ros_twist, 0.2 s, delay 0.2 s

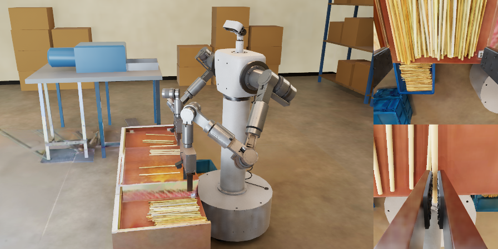R 306 -149 70, 2 11 -99, -22 -97 -11, 4. L 483 478 162, 0 0 -100, -19 -98 0, 94. Camera 953 1733 922, -33 -88 -34, -94 35 0

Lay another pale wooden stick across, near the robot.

right_twist: {linear: {x: 0.139, y: 0.223, z: 0.052}, angular: {x: -0.12, y: -0.25, z: 1.63}}
right_gripper: {position: 0.000}
left_twist: {linear: {x: 0.000, y: 0.000, z: 0.000}, angular: {x: 0.00, y: 0.00, z: 0.00}}
left_gripper: {position: 0.093}
